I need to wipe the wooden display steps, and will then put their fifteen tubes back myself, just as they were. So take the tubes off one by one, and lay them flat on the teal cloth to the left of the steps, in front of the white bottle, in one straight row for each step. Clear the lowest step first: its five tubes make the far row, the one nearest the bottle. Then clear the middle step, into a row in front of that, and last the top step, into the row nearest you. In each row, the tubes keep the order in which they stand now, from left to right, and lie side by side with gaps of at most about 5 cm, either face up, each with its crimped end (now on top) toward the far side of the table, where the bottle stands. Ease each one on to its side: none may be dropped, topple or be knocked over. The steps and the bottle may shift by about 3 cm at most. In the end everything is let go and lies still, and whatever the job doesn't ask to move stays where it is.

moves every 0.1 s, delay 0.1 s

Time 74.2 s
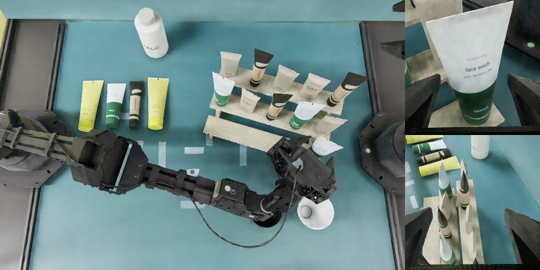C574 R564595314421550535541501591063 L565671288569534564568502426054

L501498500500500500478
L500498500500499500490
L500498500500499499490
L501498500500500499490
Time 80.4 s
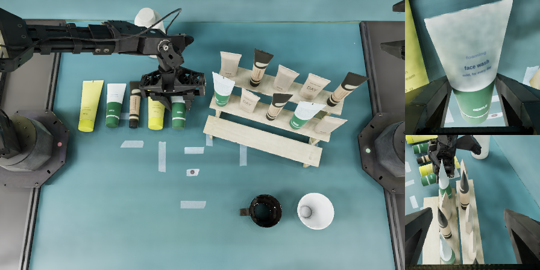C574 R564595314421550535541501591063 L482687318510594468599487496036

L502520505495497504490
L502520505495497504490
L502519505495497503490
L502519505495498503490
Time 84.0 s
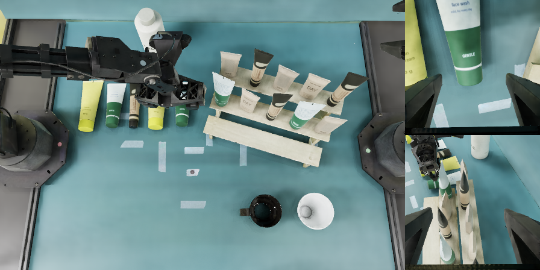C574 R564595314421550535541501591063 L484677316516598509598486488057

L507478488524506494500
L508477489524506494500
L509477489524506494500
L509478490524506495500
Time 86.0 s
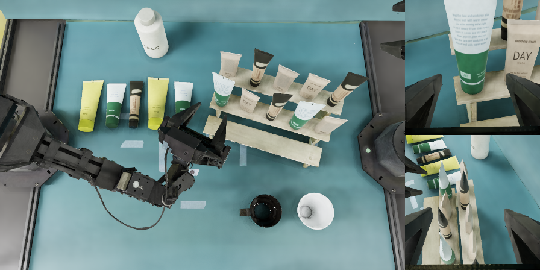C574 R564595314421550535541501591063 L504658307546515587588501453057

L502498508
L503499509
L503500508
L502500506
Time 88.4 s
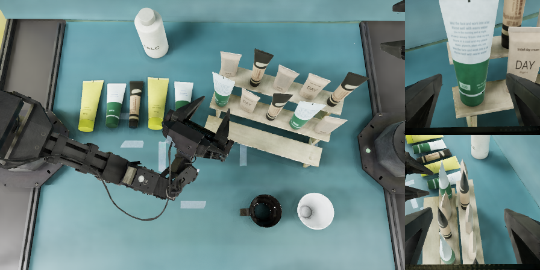C574 R564595314421550535541501591063 L506658311547513588588500453057

L506511516
L506513512
L506512509
L506510507
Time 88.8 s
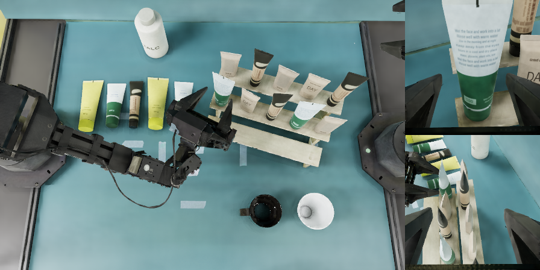C574 R564595314421550535541501591063 L507659317546513588589500453057

L506509505
L507508505
L508508506
L508507506
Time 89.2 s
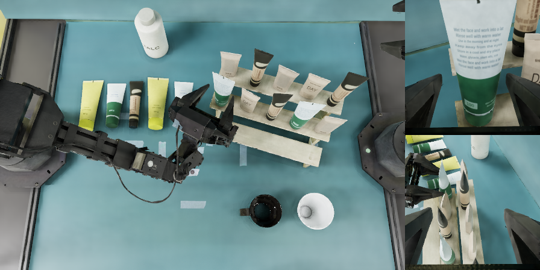C574 R564595314421550535541501591063 L508661319546513588588501453057

L506507503
L504506501
L503505499
L503505499
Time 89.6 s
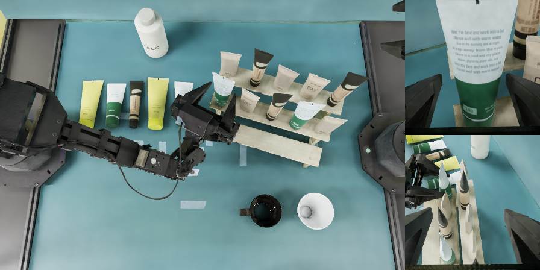C574 R564595314421550535541501591063 L509661321546513588588501453057

L503505499
L502504500
L502502500
hold
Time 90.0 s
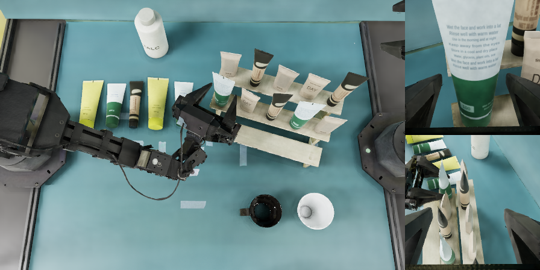C574 R564595314421550535541501591063 L510662320546513588588501453057

hold
hold
hold
L500500500500500500467
L500500500500500500467
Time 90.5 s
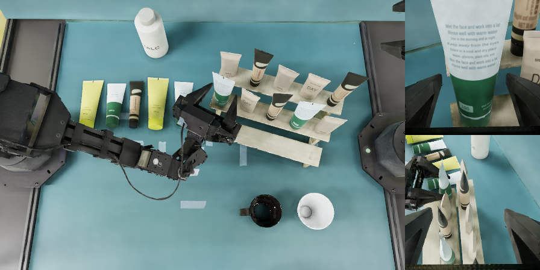C574 R564595314421550535541501591063 L510663320546513588588501453051

L500500500499500500480
L500500500499500500488
L500500500500500500488
L500500500500500500488
L498488497
L497476494
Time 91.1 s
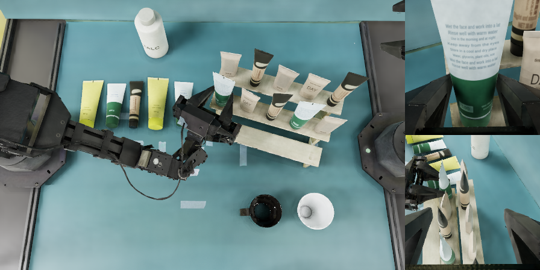C574 R564595314421550535541501591063 L510663320546513588588501453037

L497477494
L499482495
L500490496
L500492496
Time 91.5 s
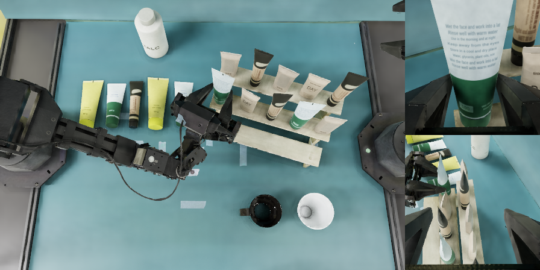C574 R564595314421550535541501591063 L509659320546514588589501454037

L500492496
L500492496
L500493497
L499495498
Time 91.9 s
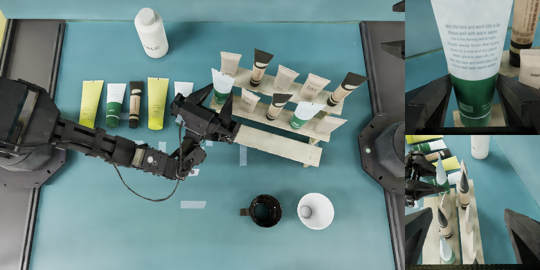C574 R564595314421550535541501591063 L509657319546514588588501453037

L499498499
hold
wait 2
L489502491495499501490
L478502481490498503490
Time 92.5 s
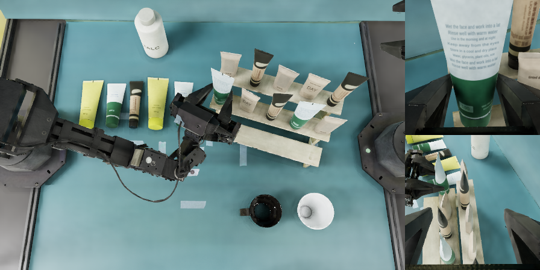C574 R564595314421550535541501591063 L509657319546514588589501454037

L470504475484497504490
L467507475480496504490
L475508485485497503490
L474510487485496504490
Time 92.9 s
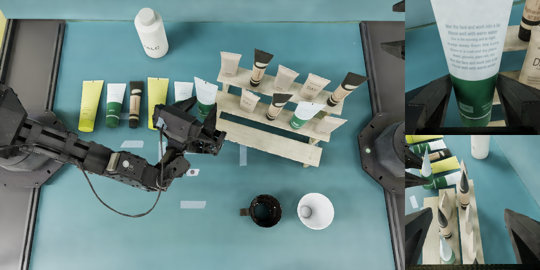C574 R564595314421550535541501591063 L499657311542531585590496457037

L469513485483496505490
L476510487486497504490
L475511485485497504490
L470514485483496505490
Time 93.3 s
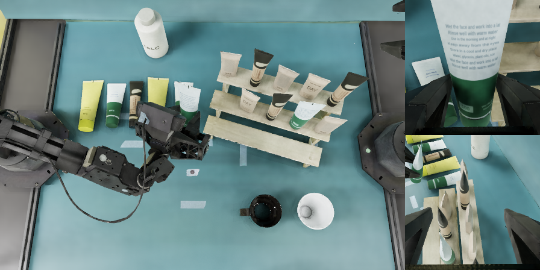C574 R564595314421550535541501591063 L490659307537547580592492462037

L476512488486497504490
L475513486485497504490
L470515485483496505490
L476513488487497504490
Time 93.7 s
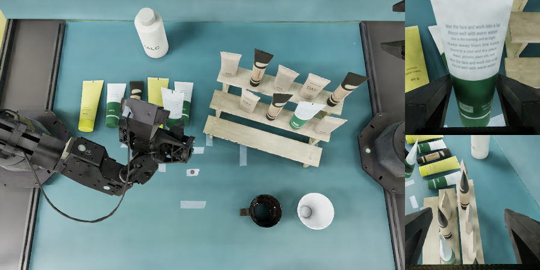C574 R564595314421550535541501591063 L480662303531563571594490467037

L474514487486497504490
L469517484483497505490
L477514487486498504490
L475516487485497505490
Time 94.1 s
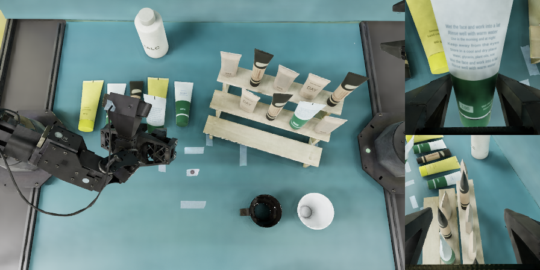C574 R564595314421550535541501591063 L471665298527576560596488473037

L469518485483496506490
L476515489486497505490
L475516488485496505490
L470518487483495505490
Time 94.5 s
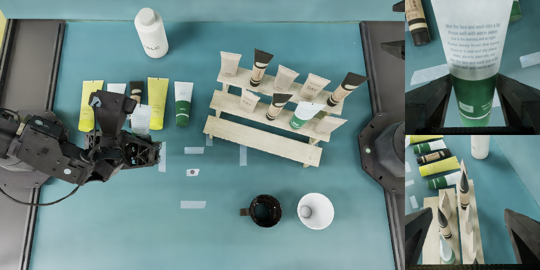C574 R564595314421550535541501591063 L462668293522586546597488477037

L475516490487496505490
L475517489486496505490
L470519487483495506490
L477516490486495505490
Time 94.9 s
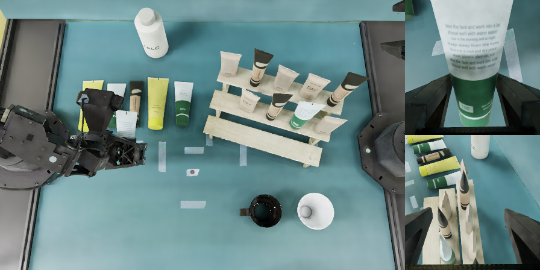C574 R564595314421550535541501591063 L452672289516594531598489482037

L475517489485495505490
L470520487483495506490
L477517490486495505490
L476519489485494506490
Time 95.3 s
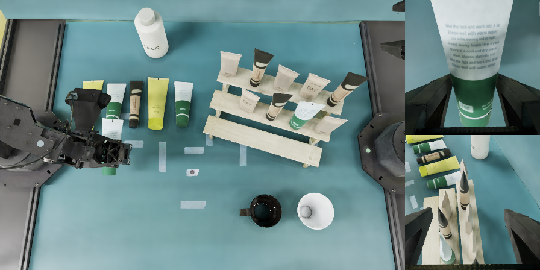C574 R564595314421550535541501591063 L443676286511598513599491488037

L471522487482494506490
L477518490486494505490
L478518490486494505490
L478520489486495506490
